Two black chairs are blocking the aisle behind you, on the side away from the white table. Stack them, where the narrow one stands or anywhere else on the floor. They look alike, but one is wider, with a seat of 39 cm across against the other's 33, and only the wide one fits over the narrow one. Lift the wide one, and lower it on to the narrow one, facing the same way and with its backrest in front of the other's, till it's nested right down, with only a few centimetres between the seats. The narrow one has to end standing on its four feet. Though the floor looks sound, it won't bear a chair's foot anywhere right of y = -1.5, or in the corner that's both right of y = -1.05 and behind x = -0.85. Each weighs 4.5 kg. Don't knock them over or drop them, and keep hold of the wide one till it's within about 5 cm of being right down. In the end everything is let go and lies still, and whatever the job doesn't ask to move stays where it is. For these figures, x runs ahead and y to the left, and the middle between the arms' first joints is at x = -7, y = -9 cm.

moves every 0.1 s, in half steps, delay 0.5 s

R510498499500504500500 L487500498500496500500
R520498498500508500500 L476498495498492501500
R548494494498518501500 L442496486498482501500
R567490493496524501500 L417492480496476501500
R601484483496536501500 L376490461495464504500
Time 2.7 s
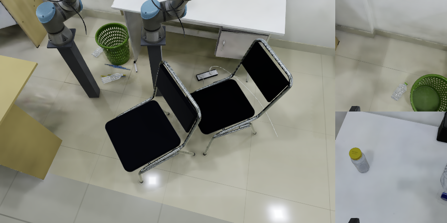C563 R485684625500588548600499503087 L301685625500588548600499503087

R620484475496542501500 L354488449493458504500
R635482463494548502500 L341488428492450502500
R633482457494548502500 L347488420494450500500
R628482446495548504500 L357488404492450500500
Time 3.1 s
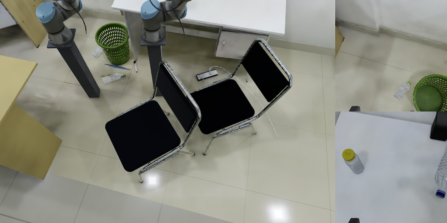C563 R490684624503588547600499496087 L295685624496588547600499510087

R626484440497548503500 L361488397492452502500
R621484429495548504500 L373486385492452502500
R617484424495548504500 L381486377494452500500
R612484413495548504500 L394486366494452500500
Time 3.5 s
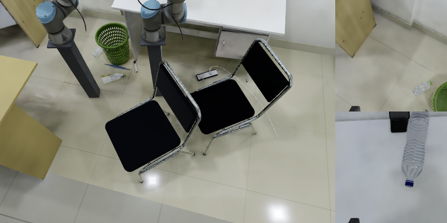C563 R512681619514590542595500470087 L269683614483590540593502536087

R609484408497548503500 L400488358491452498500
R602486399497548503500 L414488350491452498500
R596486395497548503500 L422486346493452498500
R588486387497548503500 L438486339493452498500
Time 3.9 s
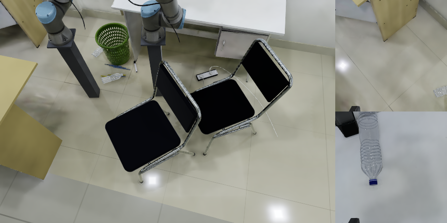C563 R535678608524591534582500443087 L245681594472592529578504562087

R582484382497546503500 L448486336493452498500
R574486374497546505500 L464488333493454498500
R569486372497546505500 L473488331493454498500
R557488367497548505500 L489488328493454496500
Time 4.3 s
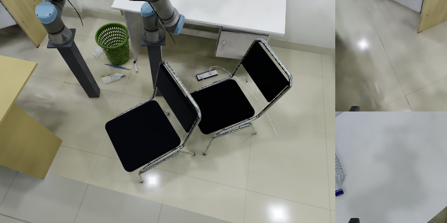C563 R554675591530592523561500421087 L227679568466593514556508583087

R552488364497548505500 L500486327494452495500
R542488359499546504500 L515486329494452495500
R535488356499546504500 L525486330494452495500
R522488354499546504500 L541486334494454495500
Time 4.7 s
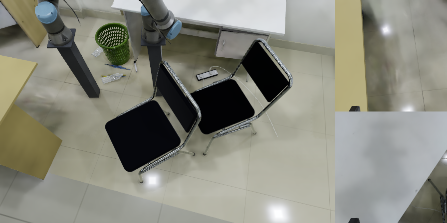C563 R569673569533594512535499406087 L218677539465594500529511595087

R516488354499548504500 L550486335494454495500
R504488351499546504500 L564486342494454495500
R499490352499546504500 L574488345496454493500
R486490352500546506500 L588488351496454495500
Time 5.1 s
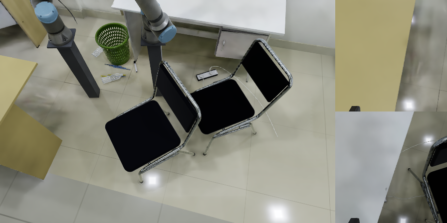C563 R578671544532595501507499400087 L219674507470594487500514599087

R480490352502546506500 L594486358496454495500
R468490353502546506500 L607486367496454495500
R462492355501544504500 L614484371498454492500
R448492359501544504500 L626488382498456492500
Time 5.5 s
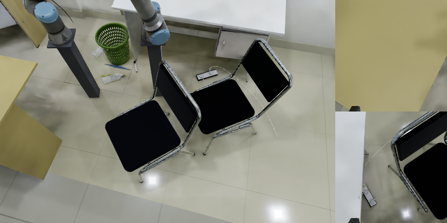C563 R580669517528596491477498403087 L228672478478595476472518594087

R443492361501544504500 L633486390498456492500
R432492366501546504500 L640488403498456494500
R428492369501546504500 L646486409498454494500
R417492372501544504500 L653486424498456494500
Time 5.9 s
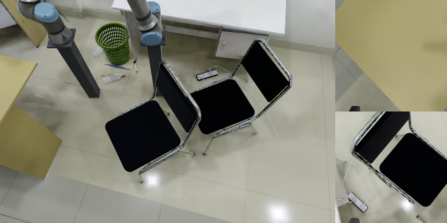C563 R576667490521597485450497413087 L246670452490595469447521582087

R412492376502544506500 L657486431500456492500
R399494384502544506500 L663486446500456492500
R397494389503544503500 L666486454500456492500
R386494396503544503500 L670486469500456494500
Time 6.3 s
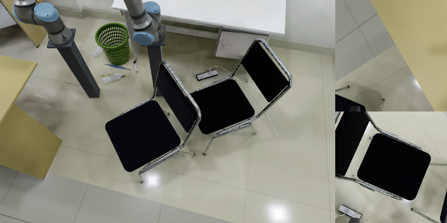C563 R565666465514597481428496430087 L270668433503594467427525564087

R383494401503544503500 L668486476502456493500
R376494409503544503500 L671486492502456493500
R371494415503544503500 L671486500502456493500
R387496435503538503500 L647488511500464494500
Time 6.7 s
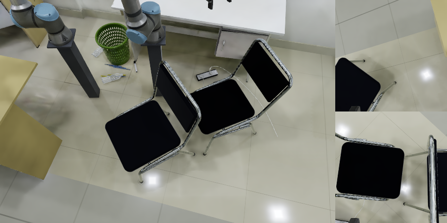C563 R548664443505598479412494453087 L299665421517594469414529541087

R404498449502530501500 L622490512501470496500
R439498470501518502500 L577494513501480498500
R456498477500514500500 L555496509501486498500
R483498490500506500500 L522498504
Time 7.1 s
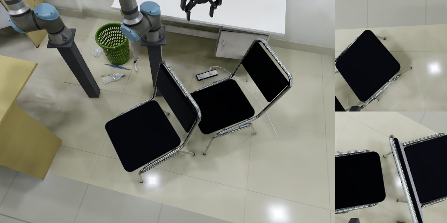C563 R526663425497598481403493479087 L330663417529593477407533516087

R490500495 L511498501
hold
hold
hold
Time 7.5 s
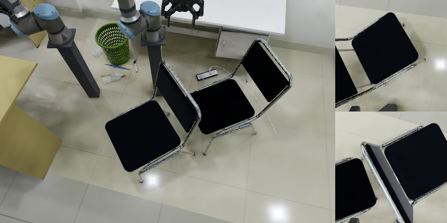C563 R510663417493598483400492496087 L350662419534592483406535500087

R506510500502502501500
R513520502504502501500
R532546509511504501500
R545566512515506500500
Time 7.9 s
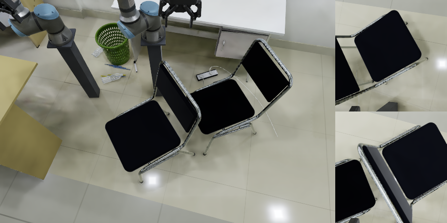C563 R509663416493598483400492498087 L352661420535592484407536498087

R566600520521510502500
R578618525524512503500
R587632533526514505500
R585630535526516503500
R583630540524516503500
R584628544523516506500
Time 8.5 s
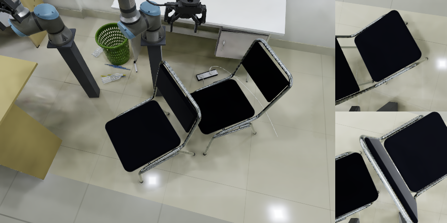C563 R515671417492599490400492500087 L352661420535592484407536498087

R582628547521516506494
R581628549521518506494
R578630552521518506492
R576628555519518507500
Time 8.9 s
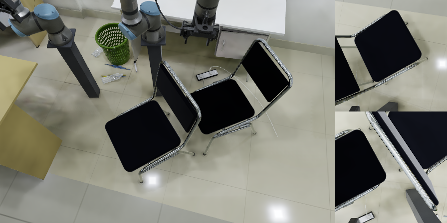C563 R530694423490599507401489508087 L352661420535592484407536498087

R575628557516518506495
R574628560516518506500
R572630562516518506494
R571630565514518506500
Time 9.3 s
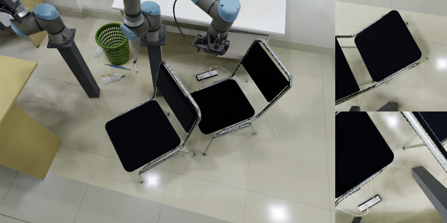C563 R543715430488597519402485516081 L352661420535592484407536498087

R567628566512518505493
R566628568512518505500
R564628569511518503493
R564628571511520503500
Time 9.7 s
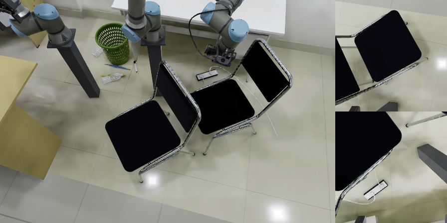C563 R559741442487594533406478526076 L352661420535592484407536498087

R563628571509520502493
R563628573508520500500
R560628576508520498492
R560628576507522496500
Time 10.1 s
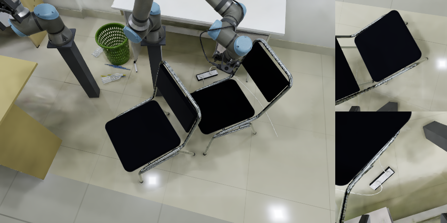C563 R571764454489590541410473534069 L352661420535592484407536498087

R558628577508522493493
R560628578508522491500
R560622578509524487500
R560618578506526484500
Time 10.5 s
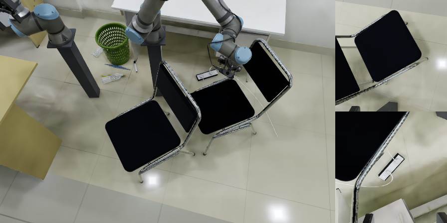C563 R582785465494588547414471543062 L352661420535592484407536498087

R554604570506526477500
R550592565507526475500
R542570552509526472500
R539558547508526471500
